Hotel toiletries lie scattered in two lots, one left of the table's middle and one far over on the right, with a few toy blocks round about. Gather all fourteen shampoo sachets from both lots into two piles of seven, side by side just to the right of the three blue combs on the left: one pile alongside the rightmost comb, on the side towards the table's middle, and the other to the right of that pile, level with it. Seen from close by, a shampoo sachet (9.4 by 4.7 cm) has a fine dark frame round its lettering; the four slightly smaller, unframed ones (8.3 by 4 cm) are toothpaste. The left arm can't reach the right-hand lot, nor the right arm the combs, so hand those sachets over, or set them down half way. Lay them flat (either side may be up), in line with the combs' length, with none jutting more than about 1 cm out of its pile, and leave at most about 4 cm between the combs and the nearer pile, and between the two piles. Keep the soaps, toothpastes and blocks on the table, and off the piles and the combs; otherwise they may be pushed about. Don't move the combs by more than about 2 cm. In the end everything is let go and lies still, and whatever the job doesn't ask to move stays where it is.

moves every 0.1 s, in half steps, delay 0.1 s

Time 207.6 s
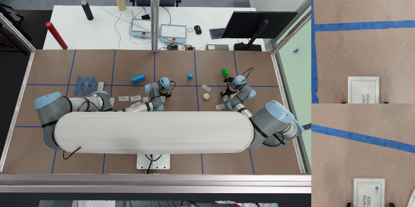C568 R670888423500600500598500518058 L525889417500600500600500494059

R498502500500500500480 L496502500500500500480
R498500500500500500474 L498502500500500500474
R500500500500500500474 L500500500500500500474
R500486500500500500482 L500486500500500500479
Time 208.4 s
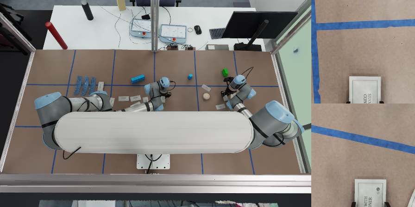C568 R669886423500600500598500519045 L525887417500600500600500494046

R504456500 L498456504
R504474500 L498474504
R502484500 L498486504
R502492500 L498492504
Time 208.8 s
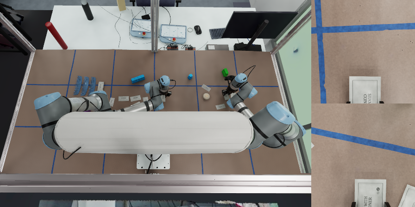C568 R670881423500600500598500519045 L525881417500600500600500494046

R502494500 L498494504
L498496504
L498498504
hold
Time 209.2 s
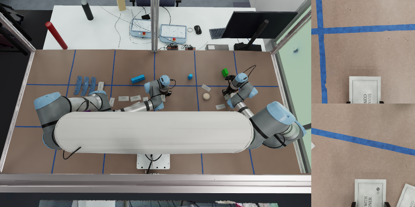C568 R670879423500600500598500519045 L525881417500600500600500494046

hold
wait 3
R486502499 L486500501
R470502497500502500490 L472500503
R412502496500504500490 L415498514
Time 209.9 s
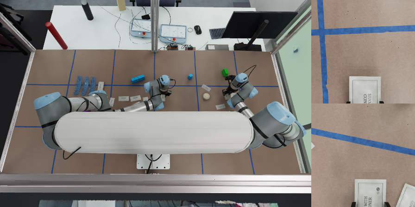C568 R670880423500600500598500519045 L524881417500600500600500494046

R358500495500508500490 L359498525
R303500493500510500490 L307498533
R267498493500510500490 L272498541
R247498492500512500490 L250498544500498500490
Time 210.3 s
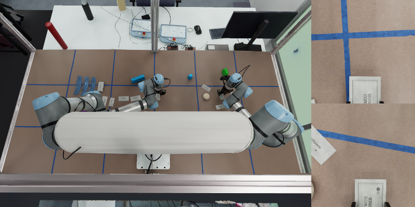C568 R656880423500600500599500516045 L510881420500600500600500494046

R235498491500512500490 L238498545
R229498489500512500490 L232498545
R227498487500512500490 L230496545
R227498487500512500490 L230496545
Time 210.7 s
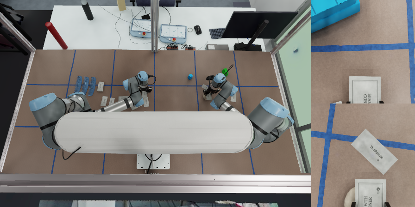C568 R625880422500600499599500511045 L479881426500600500600500495046

R225498487500512500490 L230496545
R225496487500512502490 L230496545
R225496487500512502490 L232496545500498498490
R227498487500512500490 L232496545
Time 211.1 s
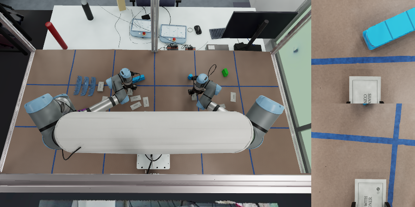C568 R592880421500600500600500506045 L447881432500600500600500495046

R229498487500512500490 L232496545
R229500487500512500490 L232498545
R229500487500512500490 L232498545
R253508488500510500490 L254506540
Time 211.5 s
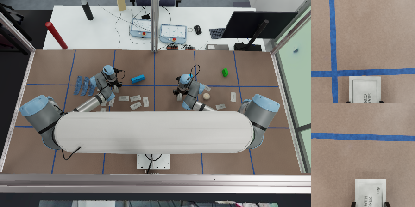C568 R560880420500600500600500501045 L415880438500600500600500496046

R275516489500508500490 L276510537
R329526490 L331514526
R377534492 L379518518
R424538494 L426522510
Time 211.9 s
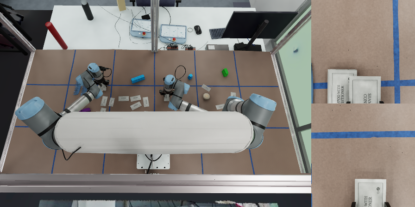C568 R533882419500600500600500497045 L388881442501600500600499496046

R456540494 L458524504
R476536497 L478520503
R488530497 L490518500
R492522498500500500514 L494512500500500502514
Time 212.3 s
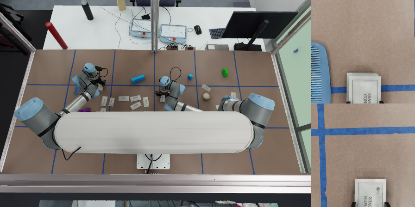C568 R527887418500600500600500496045 L381884443501600500600499496046

R496514498500500500513 L498508500500500500513
R496508498500500500513 L502506500500500500513
R496502498500500500513 L504504498500500500513
R496500498500500500510 L504502498500500500512
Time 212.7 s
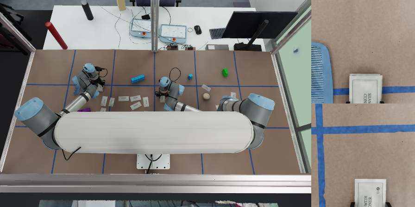C568 R526889418500600500600500496053 L380885443500600500600500496053

L504502498
L504502498
hold
hold
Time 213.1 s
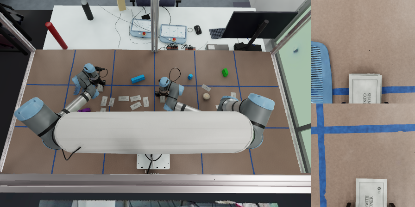C568 R526889418500600500600500496059 L381885443500600500600500496059

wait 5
R500466500 L498484502
R500434500 L498470502
R516422501 L512466499
R534420504 L522464497
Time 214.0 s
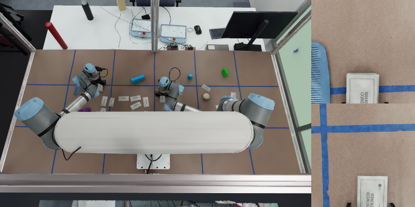C568 R525886418500600500600500496059 L382884443500600500600500496059

R594442505 L573474486
R647462507500504500500 L621484478
R701478506 L671492470
R737488507500506500500 L707496464
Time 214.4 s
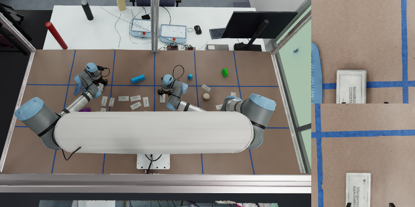C568 R534878418500600500600500496059 L389881442500600500600500496059

R759492508500506500500 L726498459
R769494507500508500500 L736500457
R773496507502508500500 L742500456
R775496507502508500500 L744500456
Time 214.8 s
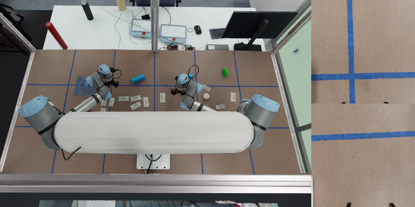C568 R564878419500600499600500493058 L415880438500600500600500496059

R777496505502506500500 L744500456
R777496505500506500500 L746500456
R779496505500506500500 L744500456
R779496505500506502500 L744500454
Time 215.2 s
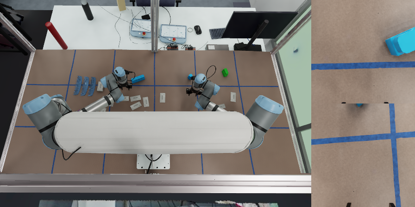C568 R596878420500600500600500491058 L444880433501600500600499496059

R779496505500506502500 L744500454
R779498505500506502500 L744500454
R778498503500508500500 L744500456
R778498503500508500500 L744500456
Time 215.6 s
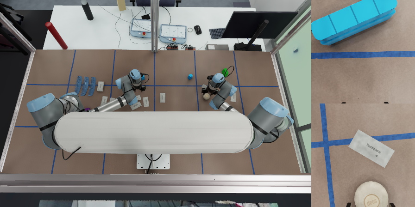C568 R629877421500600500599500488058 L474880428501600500600499496059

R778508503500508500500 L742504456
R776518503500506500500 L742508456
R754538502 L720524459
R730552499 L700538462
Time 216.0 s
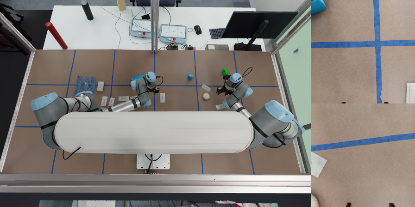C568 R662878422500600500599500485058 L503881423500600500600500496059

R676556498500504500500 L653542471
R626554498 L609544479
R580538498 L567534487
R544524500 L538524492
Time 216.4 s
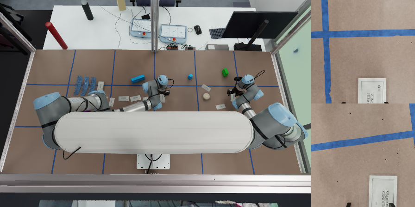C568 R685884422500600500599500484058 L523885419500600500600500496059

R522512501 L518514495
R512506499 L508508498
R506502500 L504504498
R504500500
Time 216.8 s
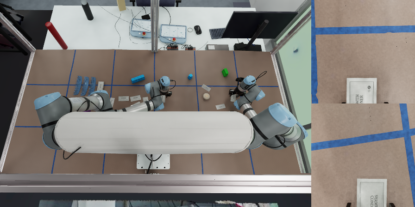C568 R689887422500600500599500484058 L526887419500600500600500496059

hold
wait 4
R502508498 L494506496
R502514496 L488512493
R502516496 L486514493
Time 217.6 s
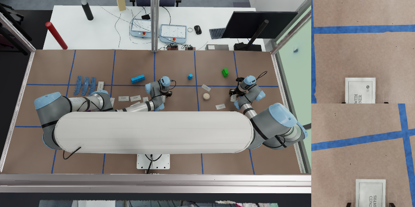C568 R689887422500600500599500483058 L527888418500600500600500496059

R500514496 L486514493
R498510498 L492510496
R498506500 L494508498
R498504500 L496506498
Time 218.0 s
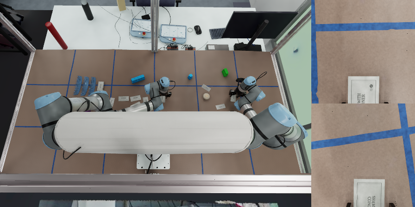C568 R690888421500600500599500483058 L525889418500600500600500496059

R498502500500500500480 L496504498500498500480
R498500500500500500480 L496504498500498500480
R498500500500500500474 L498502500500500500474
R498498500500500500474 L500500500500500500474
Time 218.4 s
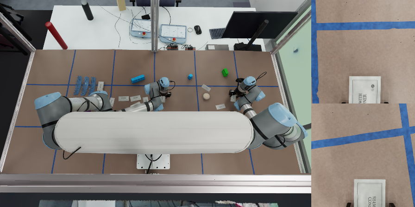C568 R689889421500600500599500483052 L525889417500600500600500497054

R500486500500500500482 L500486500500500500480
R500466498500500500483 L500472500500500500482
R502446498500500500479 L500452500500500500479
R504428498500500500479 L500434502500500502479
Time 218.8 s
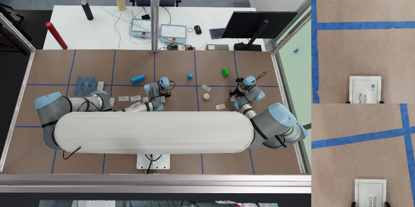C568 R689887421500600500599500483045 L525888417500600500600500497046

R504438498500500500479 L498442504500500502479
R502454498 L498456506
R502472498 L498472504
R502484498 L498484504
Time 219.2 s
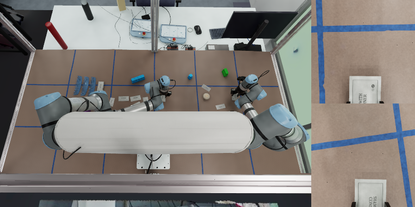C568 R689880421500600500599500484045 L525882417500600500600500496046

R502492498 L498492504
R504494500 L498494504
R504496500 L498496504
L498498504
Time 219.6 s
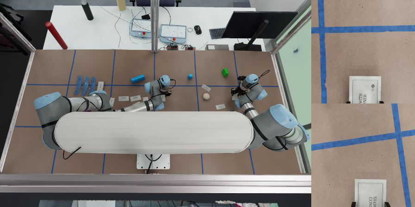C568 R689879421500600500599500484045 L525881417500600500600500496046

hold
hold
hold
hold
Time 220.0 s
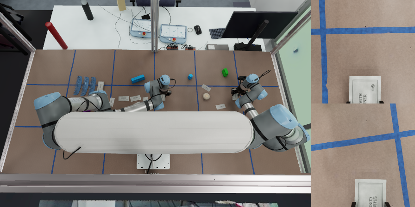C568 R689879421500600500599500483045 L525880418499600500600501496046

hold
R484502499 L488500501
R468502500 L474500503
R410502498500498500490 L423498514
R354500497500496500490 L373498522
R302500496500494500490 L325498530
R264500495500494500490 L293498536
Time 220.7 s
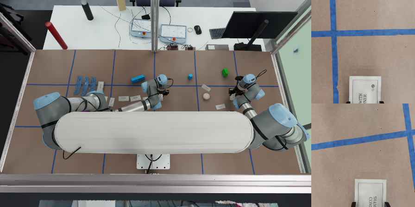C568 R681879421500600500599500484045 L517880419500600500600500496046

R241500494500494500490 L274498539
R229500493500494500490 L264498539
R223500493500492500490 L260498540
R221500491500492500490 L258498540
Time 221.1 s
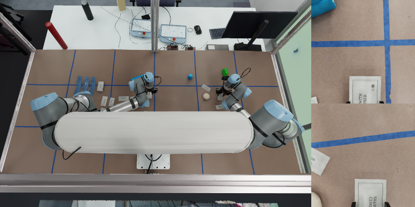C568 R652879421500600500599500486045 L491881424500600500600500496046

R219500491500492502490 L258498540
R219498491500492502490 L258498540
R219498491500494502490 L258498540
R219498491500494500490 L258498540
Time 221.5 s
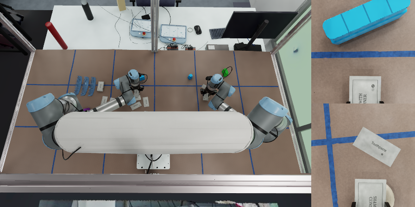C568 R619879420500600500599500490045 L462881429499600500600501497046

R221498489500494500490 L258498540
R219498489500494500490 L258498540
R221498489500494500490 L256498540
R221500489500494500490 L256496540
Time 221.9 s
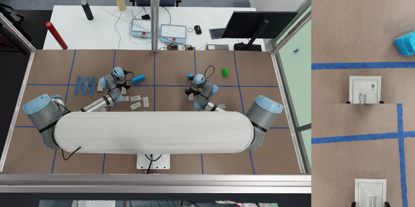C568 R586879420500600500600500492045 L433881434499600500600501497046

R223500491500492500490 L258498540
R223502491500492500490 L258498540
R245510490500494500490 L278504537
R269518491 L297506534
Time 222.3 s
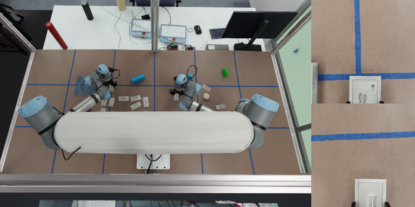C568 R553879419500600500600500495045 L405880439500600500600500496046

R325530490 L347512523
R373538492 L391514517
R422544494 L432516509
R454546496 L462518504
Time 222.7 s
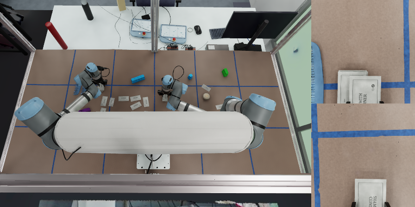C568 R530882419500600500600500496045 L385881443500600500600500496046

R476542497 L480516501
R486536497 L490514500
R492524496500498500514 L494510500500500500514
R494516496500498500513 L496508498500500500512
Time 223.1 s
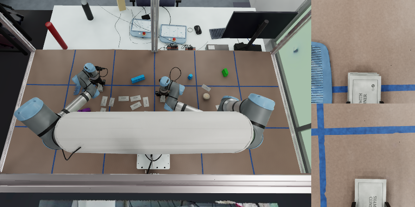C568 R527887418500600500600500496045 L381883443500600500600500496046

R494508498500500500513 L500504498500500500512
R496504498500500500513 L500504498500500500512
R496502498500500500510 L500502498498500500511
R496502498
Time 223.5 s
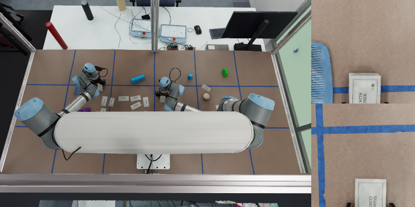C568 R526889418500600500600500496059 L381884443500600500600500496058

R496502498
R496500498
hold
hold
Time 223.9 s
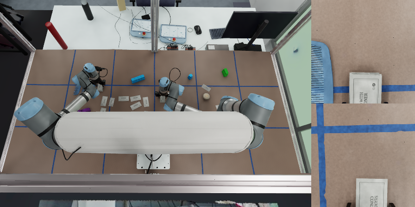C568 R526889418500600500600500496058 L381884443500600499600500496058

hold
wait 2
R502454500 L500490500
R502408500 L500480500
R512370499 L516474497
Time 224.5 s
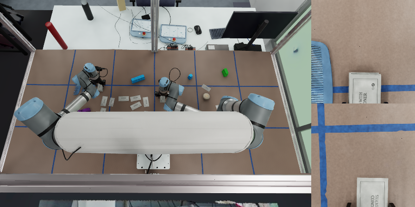C568 R526888418500600500600500496058 L381884443500600499600500496058

R524346501 L528472497
R564350495 L583480486
R598358491 L637488475
R631382486 L695494467
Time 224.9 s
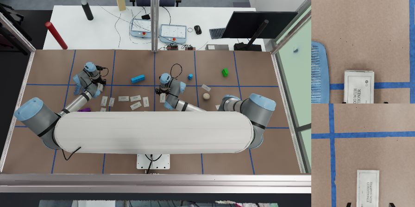C568 R528871417500600500600500496058 L385881442500600499600500496058

R655404483 L732496461
R669434480 L754498456
R677456479 L766498453
R681476477 L772498451
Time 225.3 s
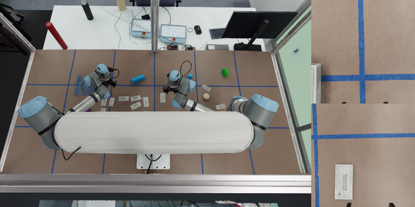C568 R545859416500600500600500496058 L410880439500600499600500496058

R681486477 L774498451
R681492477 L774498449502502498500
R681494477 L774498449
R681496477 L772500449
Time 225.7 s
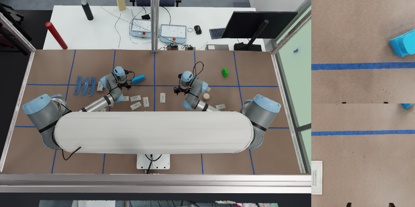C568 R566857413500600500600500496058 L443880433500600499600500496058

R681496477 L774500451
R681496477 L774500451
R681496477 L774500451
R679496477 L772504451
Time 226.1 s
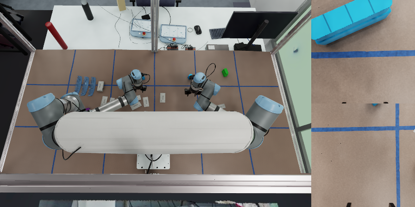C568 R588857410500600500600500496058 L476880428500600500600500495058

R679498477 L772508449
R663498480 L748522454
R649498481 L726536457
R611498487 L671540468
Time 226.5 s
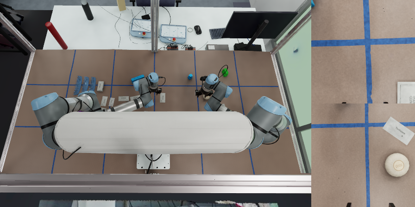C568 R608857408500600500600500496058 L507882422500600500600500496058

R582496490 L623542476
R550496494 L575532484
R528498497 L544522490
R516498499 L522512493
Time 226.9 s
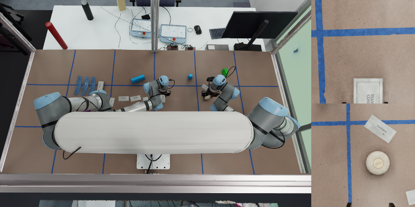C568 R619857406500600500600500496058 L524886419500600500600500496058

R508498500 L512506495
R506498500 L506502498
R504498500
hold
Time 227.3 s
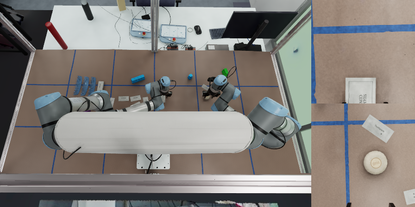C568 R621857406500600500600500496058 L527888418500600500600500496058

L496498502
L496498502
L496498502
L496500502
L494500502
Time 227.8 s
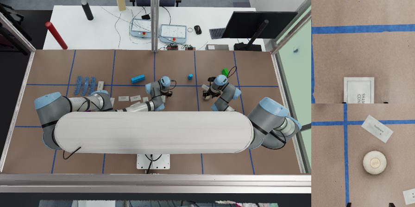C568 R621857406500600500600500496058 L527887418501600500600499495058

L494502502
L496500502
hold
hold
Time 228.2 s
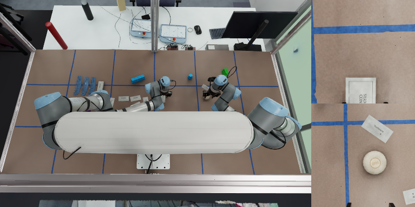C568 R621857406500600500600500496058 L526888418500600500600500495058

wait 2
L496508496
L492514492
L490516490
L492514490
L498510490
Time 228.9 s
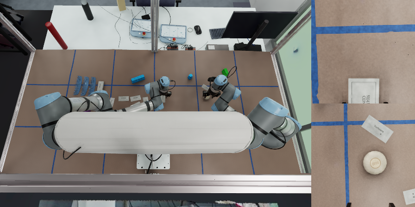C568 R621856406500600500600500496058 L525888418500600500600500496058

L500506492
L502504494
L502502496500500500481
L502502496500500500481
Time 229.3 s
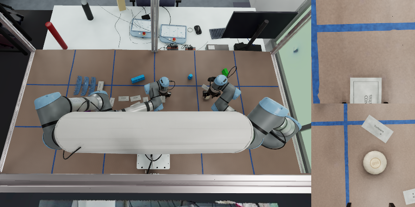C568 R621857406500600500600500496058 L525889418500600500600500496058

L502500496500500500474
L502500496500500500474
L502486498500500500480
L500474498500500500482
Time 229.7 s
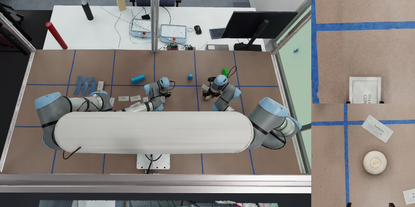C568 R621857406500600500600500496058 L525889417500600500600500496046

L500452500500500500479
L498436502500500500479
L498444504500500500479
L496458506
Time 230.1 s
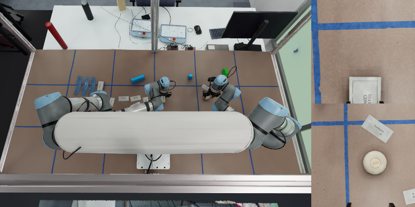C568 R621857406500600500600500496058 L525885417500600500600500496046

L496474506
L496486506
L496492506
L498498504
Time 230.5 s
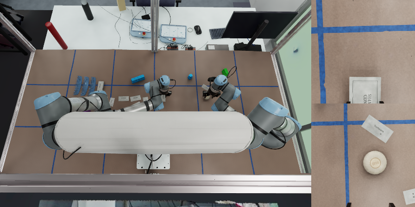C568 R621857406500600500600500496058 L525881417501600500600500496046

hold
L500504500
L500504500
L500504500
L500504500
